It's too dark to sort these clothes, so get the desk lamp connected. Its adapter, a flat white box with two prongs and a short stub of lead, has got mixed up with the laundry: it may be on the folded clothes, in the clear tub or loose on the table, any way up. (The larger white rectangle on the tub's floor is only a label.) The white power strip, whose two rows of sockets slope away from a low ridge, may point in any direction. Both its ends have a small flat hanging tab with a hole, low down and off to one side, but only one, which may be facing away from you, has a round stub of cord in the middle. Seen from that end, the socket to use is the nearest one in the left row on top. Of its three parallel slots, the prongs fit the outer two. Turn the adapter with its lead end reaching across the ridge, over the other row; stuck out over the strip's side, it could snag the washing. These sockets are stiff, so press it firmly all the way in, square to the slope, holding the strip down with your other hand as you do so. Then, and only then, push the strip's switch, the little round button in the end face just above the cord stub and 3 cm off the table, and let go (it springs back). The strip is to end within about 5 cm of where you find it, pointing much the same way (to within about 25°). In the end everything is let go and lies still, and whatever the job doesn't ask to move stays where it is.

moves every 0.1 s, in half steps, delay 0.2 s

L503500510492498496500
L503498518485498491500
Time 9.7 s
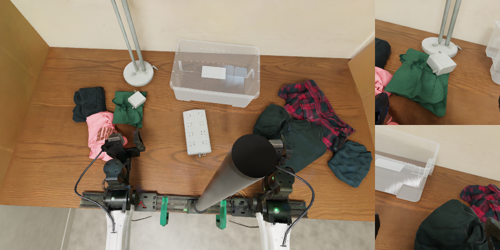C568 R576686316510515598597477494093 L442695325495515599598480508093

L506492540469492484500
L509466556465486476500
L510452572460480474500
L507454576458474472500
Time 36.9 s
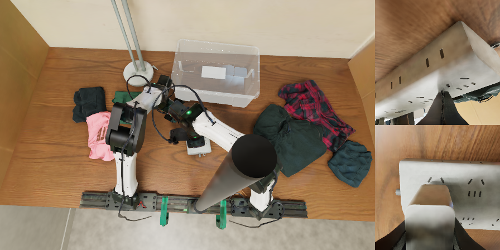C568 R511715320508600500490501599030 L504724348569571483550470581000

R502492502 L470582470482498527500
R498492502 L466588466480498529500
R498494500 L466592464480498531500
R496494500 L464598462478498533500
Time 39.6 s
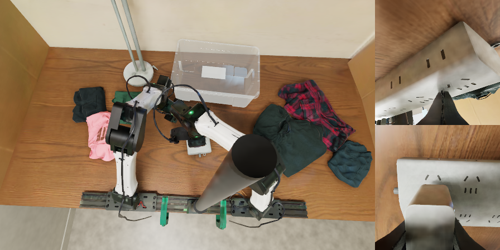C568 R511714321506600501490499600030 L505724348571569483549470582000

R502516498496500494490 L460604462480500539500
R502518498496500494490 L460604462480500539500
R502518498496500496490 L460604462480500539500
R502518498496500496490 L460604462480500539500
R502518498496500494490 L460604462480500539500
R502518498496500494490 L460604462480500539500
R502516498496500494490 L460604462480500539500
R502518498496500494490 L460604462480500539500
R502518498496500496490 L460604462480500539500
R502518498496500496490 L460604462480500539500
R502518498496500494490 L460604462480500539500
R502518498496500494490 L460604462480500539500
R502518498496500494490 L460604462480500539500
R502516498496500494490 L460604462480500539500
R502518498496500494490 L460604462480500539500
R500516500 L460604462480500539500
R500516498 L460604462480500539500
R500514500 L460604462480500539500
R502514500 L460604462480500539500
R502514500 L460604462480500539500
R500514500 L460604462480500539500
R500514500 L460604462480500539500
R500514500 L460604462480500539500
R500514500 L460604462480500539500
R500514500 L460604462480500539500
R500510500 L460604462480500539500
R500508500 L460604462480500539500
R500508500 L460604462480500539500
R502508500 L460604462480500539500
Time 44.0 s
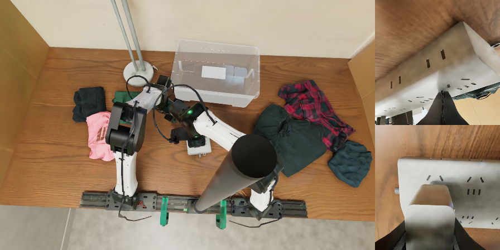C568 R511715320508600500490501600030 L505724348571569483549470582000

R496490502 L460604462480500539500
R496490502 L460604462480500539500
R496490502 L460604462480500539500
R498490504 L460604462480500539500
R498490504 L460604462480500539500
R496490502 L460604462480500539500
R496490502 L460604462480500539500
R496490502 L460604462480500539500
R498490504 L460604462480500539500
R498490504 L460604462480500539500
R496490502 L460604462480500539500
R496490502 L460604462480500539500
R496490502 L460604462480500539500
R498490504 L460604462480500539500
R498490504 L460604462480500539500
R496490502 L460604462480500539500
R496490502 L460604462480500539500
R496490502 L460604462480500539500
R498496502 L460604462480500539500
R500502500500500500490 L460604462480500539500
R500508500498500498490 L460604462480500539500
R500508500 L460604462480500539500
R500512500 L460604462480500539500
R500516500496500496490 L460604462480500539500
R502516498 L460604462480500539500
R500514500 L460604462480500539500
R502516498 L460604462480500539500
R502516498 L460604462480500539500
R502518498 L460604462480500539500
R502518498 L460604462480500539500
R502518498 L460604462480500539500
R502518498 L460604462480500539500
R502518498 L460604462480500539500
R502516498 L460604462480500539500
R502512500 L460604462480500539500
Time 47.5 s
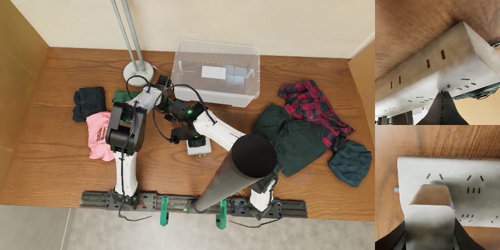C568 R512715320508600500490501600030 L505724348571568483549470582000

R500506500 L460604462480500539500
R500504498 L460604462480500539500
R498504498 L460604462480500539500
R498502498 L460604462480500539500
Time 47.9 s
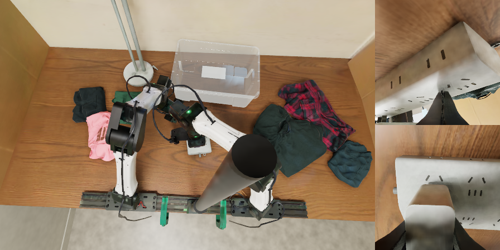C568 R512716321510600499490502599030 L505724348571568483549470582000

L460604462480500539500
L460604462480500539500
L460604462480500539500
L460604462480500539500
R504508496 L460604462480500539500
R508514496 L460604462480500539500
R514520495500500502490 L460604462480500539500
R517526491 L460604462480500539500
R523532485496500498490 L460604462480500539500
R531538480492500494490 L460604462480500539500
R539548476487500489490 L460604462480500539500
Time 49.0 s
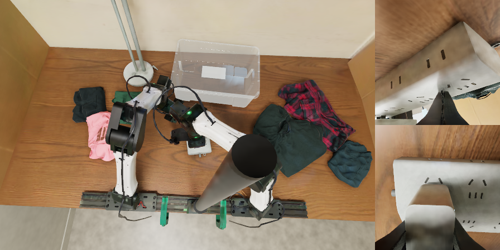C568 R512718321509600500490501600030 L505724348571568483549470582000

R544550469485498485490 L460604462480500539500
R542548469485498485490 L458604462482500539500
R546556465481498483490 L460604462482500539500
R552562461479500479490 L460604462480500539500
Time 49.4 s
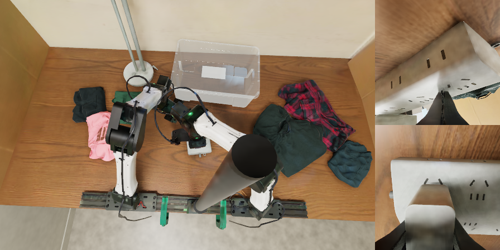C568 R512719321508600500491501600030 L505724348571568483549470582000

R556568459479500477490 L460602464482500539500
R556568459479498477490 L460602464480500539500
R556570459477500477490 L458602462480500539500
R560574456476500475490 L460604462480500539500
R563578452474500473490 L460604462482500539500
R567582450472500472490 L458604462482500539500
R569586448472500470490 L460602462480500539500
R569586448472500470490 L460602464482500539500
R569586448472500470490 L460602464482500539500
R569586448472500470490 L460602462480500539500
R569586448472500470490 L460602464482500539500
R569586448472500470490 L460602464482500539500
R569586448472500470490 L460602462480500539500
R569586448472500470490 L460602464480500539500
R569586448472500470490 L460602462480500539500
R569586448472500470490 L458604462482500539500
R569586448472500470490 L460604462482500539500
R569584448472500470490 L460602462480500539500
R569586448472500470490 L460602464482500539500
R558570457476500475490 L460602464482500539500
R546556465481500479490 L460602462480500539500
R535540474485500485490 L460602464482500539500
R525528480489500489490 L460602462480500539500
R513514489494500494490 L458602462480500539500
R504500498498500498490 L460602462480500539500
R504500498498500498527 L460604464482500539500
R504500498498500498527 L460604462482500539500
R504500498500500498522 L458604462480500539500
L460602464480500539500
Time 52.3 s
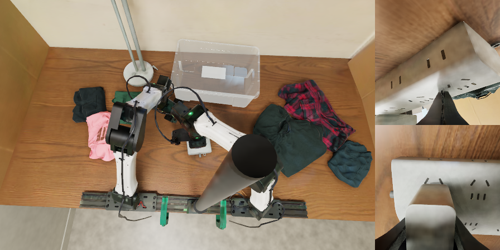C568 R513719320508600499491502600044 L505724348571568483549470582000

L460602464482500539500
L460604462482500539500
R500488500 L458604462480500539500
R500478500 L460602464480500539500
R496454502 L460602464482500539500
R492438504 L460604462482500539500
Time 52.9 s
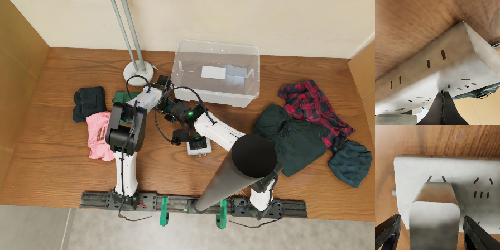C568 R513718320509600498491503600055 L505724348571568483549470582000

R490430505506500504500 L458604462480500539500
R490430501508500504500 L460602464480500539500
R497444478518498503485 L460602464482500539500
R498454462528496504485 L458604462482500539500
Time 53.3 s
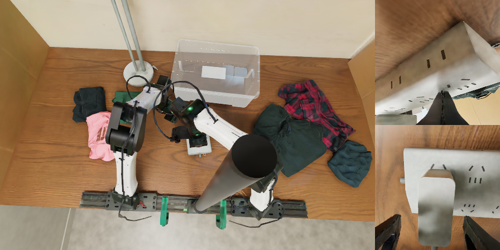C568 R513711320511599497491504599055 L505724348571568483549470582000

R508470437540496502474 L458604462480500539500
R520490425544496497480 L460602464480500539500
R528512426546498493478 L460602464482500539500
R530524438548500493487 L460604462482500539500
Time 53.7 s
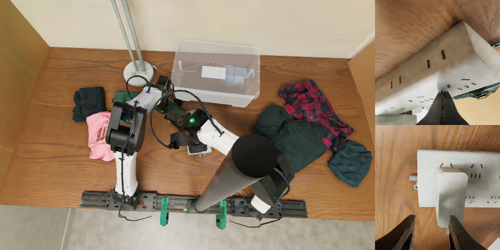C568 R512705313509599512486490598027 L505724348571568483549470582000

R532538460552502493493 L458604462480500539500
R531548474554502493500 L458602464480500539500
R531554486552502493494 L460602464482500539500
R532554492548502493495 L460604462482500539500
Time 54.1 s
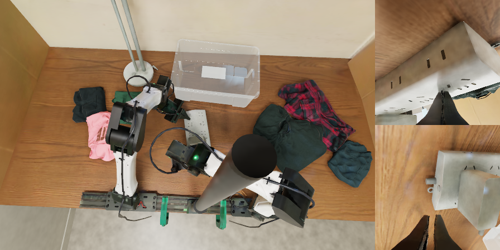C568 R513711302509593535480467592006 L505724348571568483549470582000

R528532500536504496500 L458604462480500539500
R524526507526504496500 L458602464480500539500
R517528513520504499500 L460602464482500539500
R518534507516502495500 L460604462482500539500
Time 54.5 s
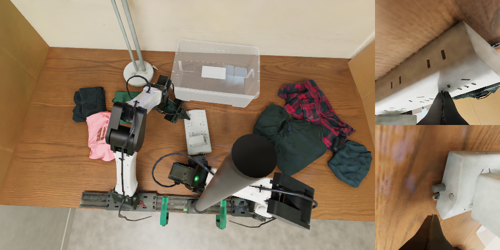C568 R515719300510584553478450584000 L505724348571568483549470582000

R520534507510502493500 L458604462480500539500
R517530509506502494500 L460602464480500539500
R515524511504502496500 L460602462482500539500
R517522509504500494500 L460604462482500539500
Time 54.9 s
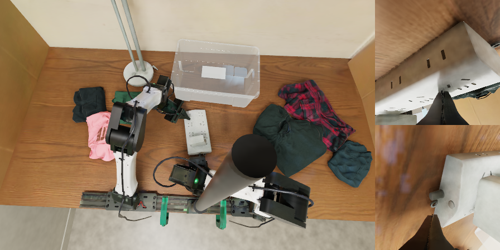C568 R515723302510581558479444580000 L505724348571568483549470582000

R521516513504500494500 L458604462480500539500
R521514515502500494500 L460602464482500539500
R521512515502500492500 L460602464482500539500
R519512511502498492500 L458602462480500539500
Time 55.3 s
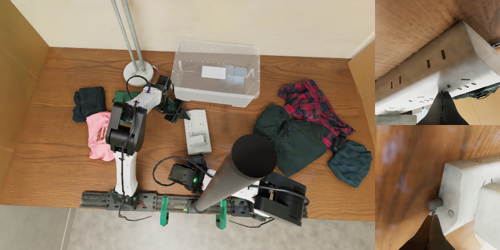C568 R514725303509580559480443580000 L505724348571568483549470582000

R517512509502498494500 L460602464482500539500
R514508507 L460602464482500539500
R516508503502498494500 L460602462480500539500
R516510501502498494500 L460602464480500539500
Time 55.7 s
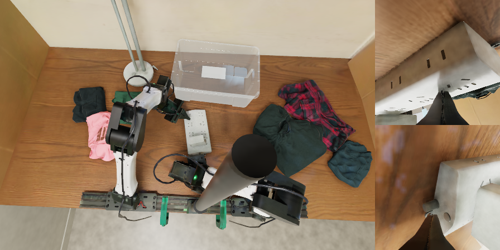C568 R514726305510580559480443580000 L505724348571568483549470582000

R516510501 L460602462480500539500
R518508501 L460604462482500539500
R518508501 L458604462480500539500
R518508501 L458602462480500539500
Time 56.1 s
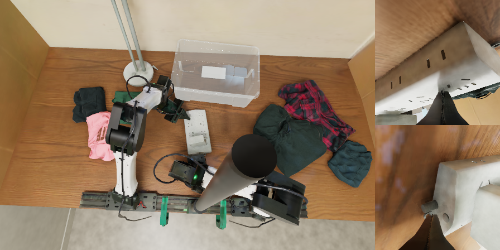C568 R514726305509580559479443580000 L505724348571568483549470582000

R518508501 L460602464482500539500
R518508501 L460604462482500539500
R518508501 L458604462480500539500
R514506501 L460602464482500539500
R508502502 L460602464482500539500
R504500502 L460602462480500539500
L460602464482500539500
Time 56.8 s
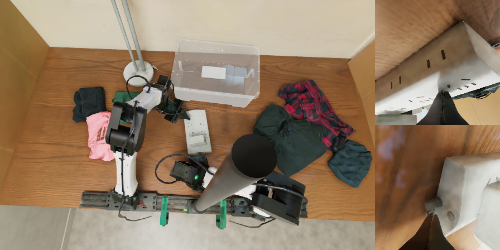C568 R516727305511580559478444580000 L505724348571568483549470582000

L460602464482500539500
R502500504 L458602462480500539500
R500498506 L460602464482500539500
R499498510500502500500 L460602462482500539500
R499498510 L458602462480500539500
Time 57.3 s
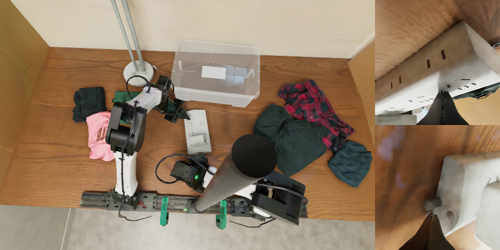C568 R516727306511579560478443579000 L505724348571568483549470582000

R495496510 L460602464482500539500
R491496511500502502500 L460602464482500539500
R489496511 L460602462480500539500
R487494509 L460602464482500539500
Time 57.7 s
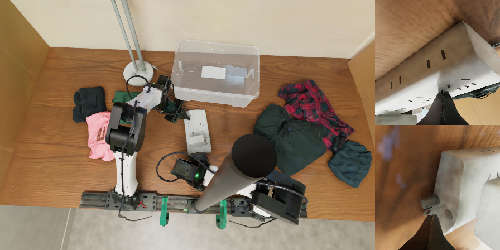C568 R518727307513579559478444580000 L505724348571568483549470582000

R484492507 L460602464482500539500
R482492505 L460602462480500539500
R482492505 L460602464480500539500
R484492507 L460602462480500539500
R482492507 L458604462482500539500
R482492505 L458604462482500539500
R484492505 L460602462480500539500
R484492505 L460602464482500539500
R484492505 L460602464482500539500
R484492505 L460602462480500539500
R484492505 L460602464482500539500
R484492505 L460602464482500539500
R486492505 L460602462480500539500
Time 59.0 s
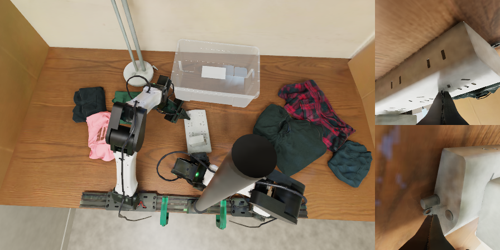C568 R518728307513579559478444580000 L505724348571568483549470582000

R490496503 L460602464480500539500
R496498500 L460602462480500539500
L458604462482500539500
L458604462482500539500
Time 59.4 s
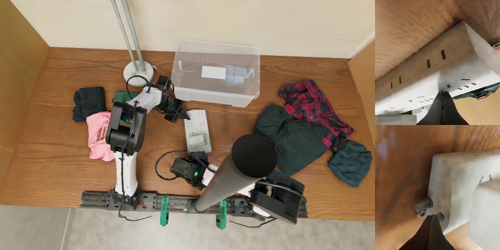C568 R516727308512579560479443580000 L505724348571568483549470582000

R498500502 L460602462480500539500
R496500504 L460602464482500539500
R496500506 L460602464482500539500
R496500506 L460602462480500539500
R496498508 L460602464482500539500
R495496510500500502500 L460602462482500539500
R493494512502500502500 L460602462480500539500
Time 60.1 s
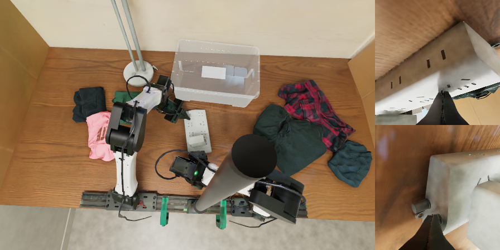C568 R516727309512579560479443580000 L505724348571568483549470582000

R491492515504502504500 L460602464482500539500
R491488517506502504500 L460602464482500539500
R489486521508504506500 L458602462480500539500
R489482525510504505500 L460602464482500539500
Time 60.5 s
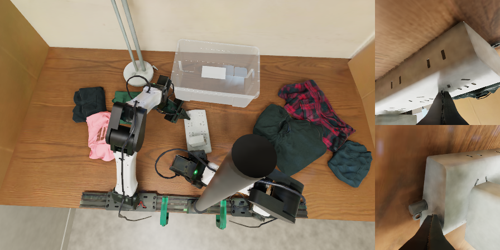C568 R516727309512579560479443580000 L505724348571568483549470582000

R488478529512504507500 L460602464482500539500
R490478529512504507500 L460602462480500539500
R490478529512504507500 L460602464482500539500
R492478529512504505500 L460602462480500539500
R492478529512504505500 L458602462480500539500
R494478526512506505500 L460602462482500539500
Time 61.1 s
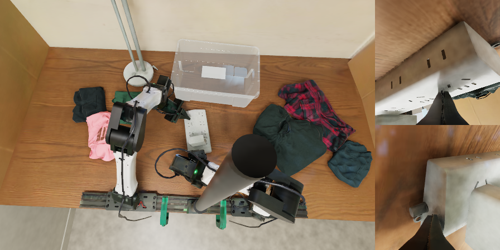C568 R515727310511580559480443580000 L505724348571568483549470582000

R494478526512506505500 L460604462480500539500
R494476526512506505500 L460602462480500539500
R494476526512506505500 L460602462480500539500
R494476526512506505500 L458604462480500539500
R494476526512506505500 L458604462480500539500
R493478522512504505500 L458604462480500539500
R495478516510504503500 L458604460480500539500
R498480502508504504500 L460604460480500539500
R499482490506502502500 L460604462480500539500
R501480478504502502500 L462594466482500537500
R504476468502502502500 L466588468484500533500
R500452464 L472570474488500527500
R498430466502502508500 L481550481491500519500
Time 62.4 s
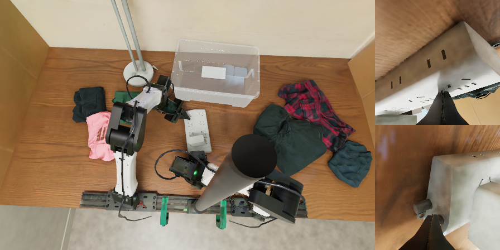C568 R516727308513580559478444580000 L505724348571568483549470582000

R492408474505504512514 L487530487493500512500
R489398479505504514511 L494510492496500506500
R489396481505504512526 L491482490498500504500
R491398483505504512518 L489456491498500502500
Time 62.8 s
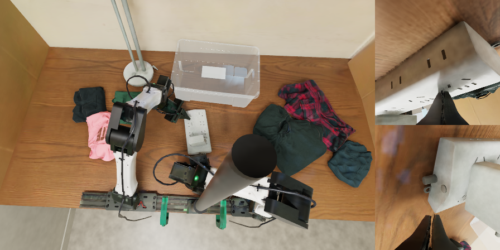C568 R518717302515580558476446581008 L505724348571568483549470582000

R491420488505504512516 L481432489500500502514
R494442492505502512508 L482410497508500500509
R498464492504502508500 L487408509516500497505
R500476492504502506500 L483412517520498497518
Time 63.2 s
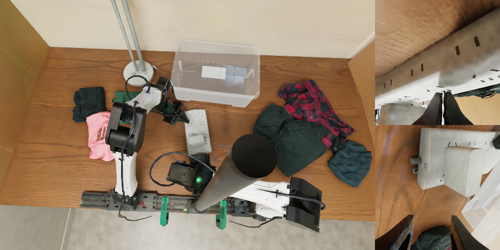C568 R516703300513580558478445581035 L503722343569568476550478584008

R500482494504502506500 L479424515516498497520
R500484496504502506500 L477432511514498499510
R502484496 L481438513514498499500
R502484496 L483440515514498499500
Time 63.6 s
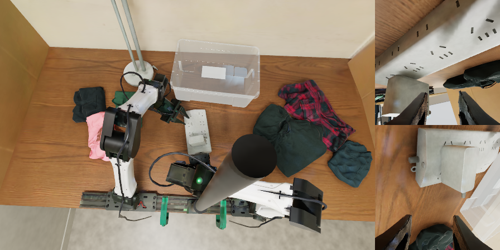C568 R516701300513580559479444580037 L501714341569568477551476583028

R500484496 L485446517514498499500
R500484496 L485450517514498499509
R500484496 L485450515514498499509
R500486496 L485448515514498499505
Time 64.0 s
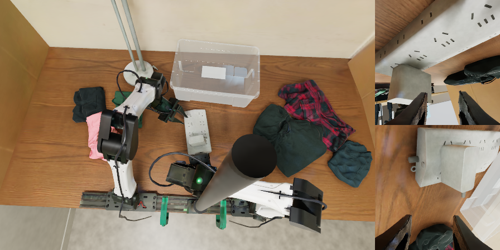C568 R516701300513580559479444580037 L500710341570568477551476583030

R500486496 L485446515514498499500
R502486496 L487452517514496499500
R502486496502500504540 L489458517514496499540
R502486496502500504540 L491464517512498499540
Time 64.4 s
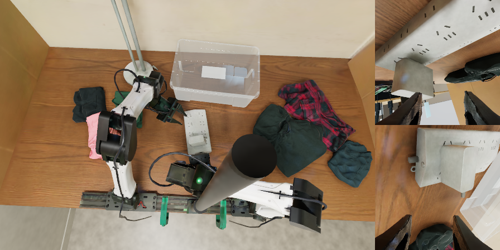C568 R516701300513580559479444580037 L498707340570568477551476583037

R502486496502500504534 L491466517512498499534
R500486496502500504516 L491466517512498499517
R500486496502500504507 L491466517512496499508
R500488498 L493468516512496499500
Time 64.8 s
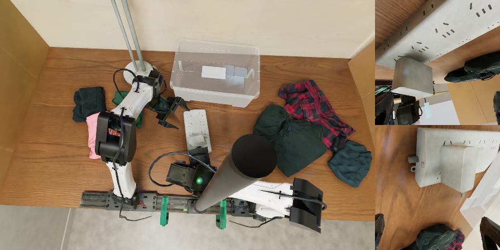C568 R516701300513580559479444580089 L498707340570568478551475582089

R500490498 L493468516510496499500
R500490498 L491468515510496499500
R500490496 L493468516510496499500
R500490498 L493468516510496499500
R500490498 L493468516510496499500
R500490498 L493468516510496499500
R500490498 L493466516510496499500
R500490498 L493470514510498499500
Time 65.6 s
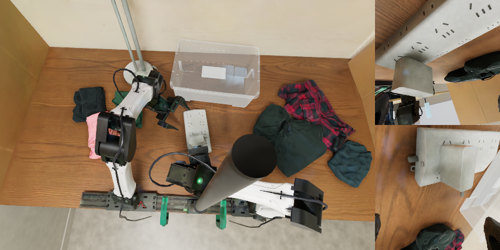C568 R516700300512580559479444580092 L498706340570568478551475582092

R500492498 L494478508506498502500
R500494498 L496488504
L496492504
L496490504
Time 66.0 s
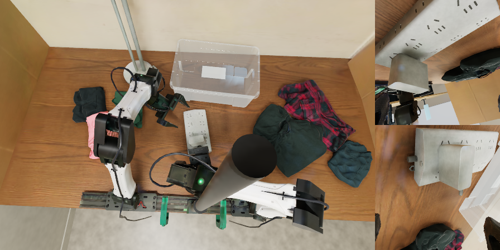C568 R516699299511580559480443580092 L498704342570568481550472582092

L496490504
L496490504
L496490504
L496490504
L498492504
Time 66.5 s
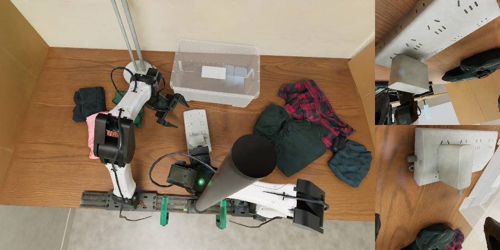C568 R516699299511579560480443580092 L498704342570569481550472582092

L498494502
L498496502
L498496502
L498496502
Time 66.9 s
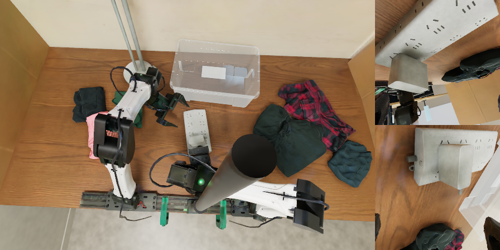C568 R516699299511579560480443580092 L497703342570569481550471582092

L498496502
L498496502
L498496500
hold
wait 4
